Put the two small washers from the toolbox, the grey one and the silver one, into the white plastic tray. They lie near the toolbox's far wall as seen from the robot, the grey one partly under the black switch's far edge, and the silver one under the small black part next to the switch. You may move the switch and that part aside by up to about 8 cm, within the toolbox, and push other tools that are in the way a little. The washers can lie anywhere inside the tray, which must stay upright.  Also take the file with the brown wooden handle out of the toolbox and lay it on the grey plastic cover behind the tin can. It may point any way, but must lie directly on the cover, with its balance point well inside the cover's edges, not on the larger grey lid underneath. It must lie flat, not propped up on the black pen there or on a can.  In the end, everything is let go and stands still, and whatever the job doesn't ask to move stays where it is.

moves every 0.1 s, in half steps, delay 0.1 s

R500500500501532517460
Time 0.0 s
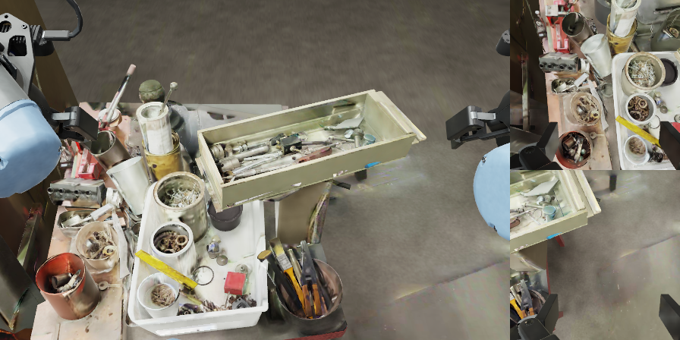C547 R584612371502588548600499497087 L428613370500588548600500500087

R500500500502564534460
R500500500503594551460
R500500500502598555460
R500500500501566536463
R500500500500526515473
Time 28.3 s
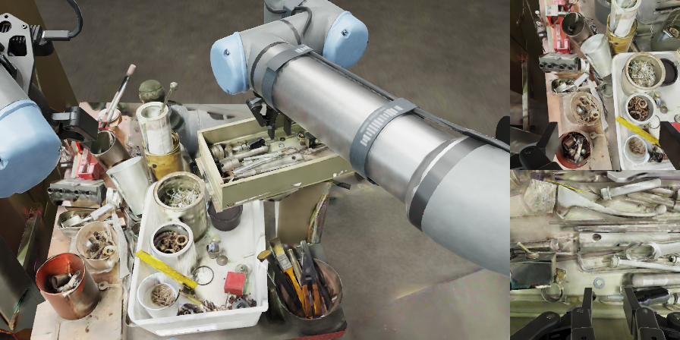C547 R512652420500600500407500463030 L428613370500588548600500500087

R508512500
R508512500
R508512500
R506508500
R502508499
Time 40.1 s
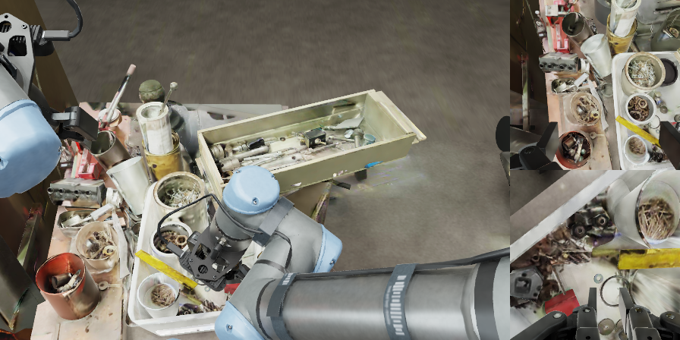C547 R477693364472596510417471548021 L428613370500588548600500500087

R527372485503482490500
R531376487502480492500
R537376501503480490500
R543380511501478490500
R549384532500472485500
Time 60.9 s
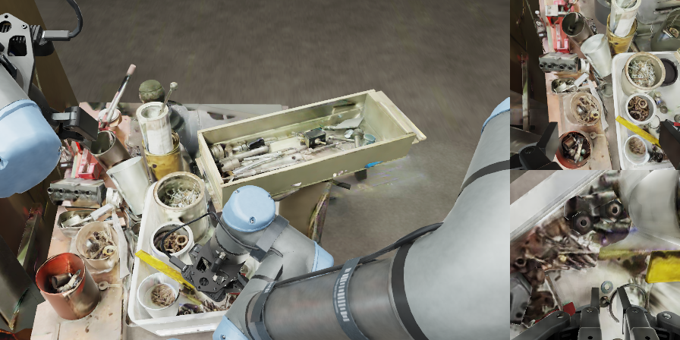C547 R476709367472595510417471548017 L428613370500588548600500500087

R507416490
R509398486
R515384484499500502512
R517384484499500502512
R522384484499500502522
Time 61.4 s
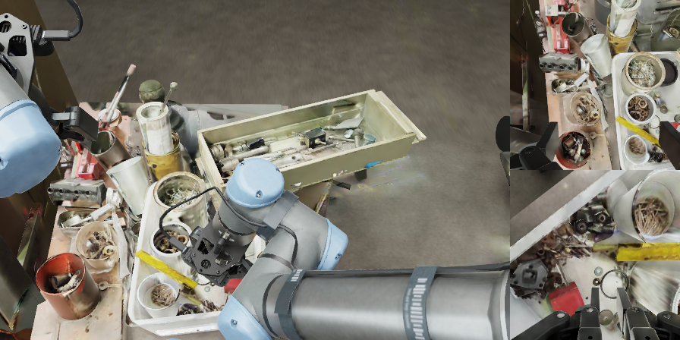C547 R479689364472596510417471548023 L428613370500588548600500500087

R526384483500500500512
R516426488500500500510
R506468495
hold
hold
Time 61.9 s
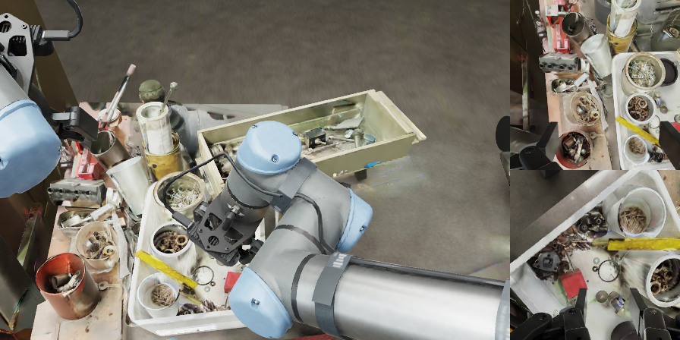C547 R483673362472595510417471548040 L428613370500588548600500500087

hold
hold
hold
hold
hold
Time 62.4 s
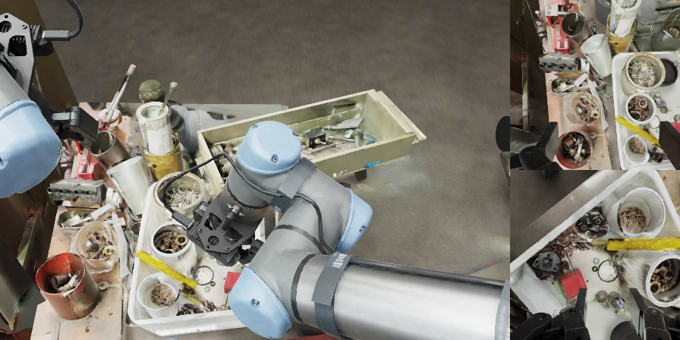C547 R483673362472595510417471548040 L428613370500588548600500500087

hold
hold
hold
hold
hold
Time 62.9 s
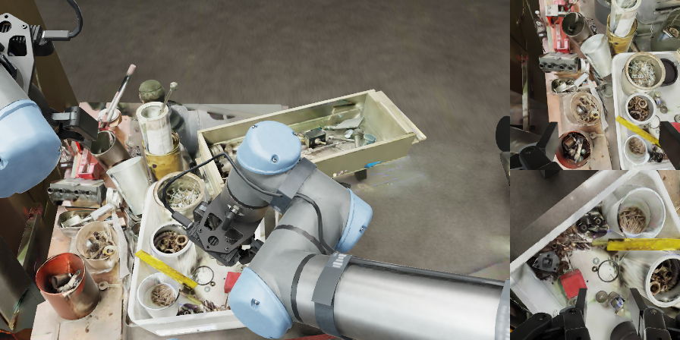C547 R483672362472595510417471548040 L428613370500588548600500500087

done
